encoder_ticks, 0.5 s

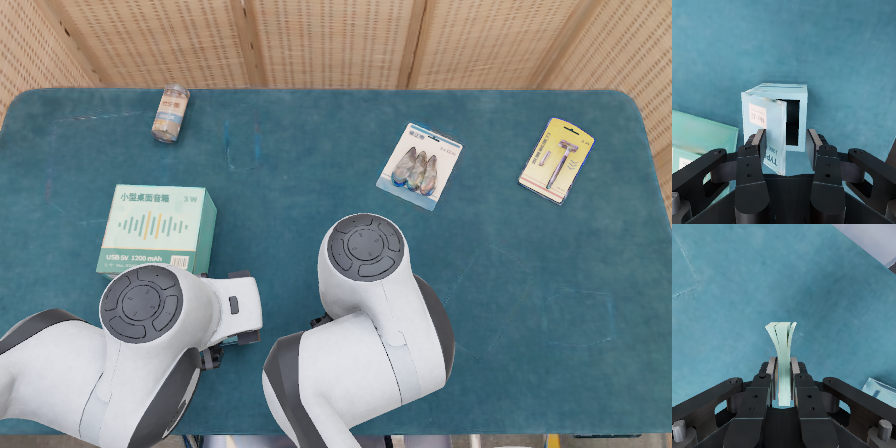R joints -23 -6 56 -147 8 143 122, 378 -12 143, 0 0 -100, -62 78 0, 11. L joints -6 -20 -5 -169 6 154 13, 348 197 129, 11 6 -99, -95 -28 -12, 37. Camera 243 8 859, 37 2 -93, 8 -100 1
1783,1978,2685,378,2144,3674,3442,11,1984,1825,1994,131,2117,3804,2196,37

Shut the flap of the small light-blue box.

1783,1978,2685,378,2144,3674,3442,0,1931,1864,2054,150,2030,3743,2284,38
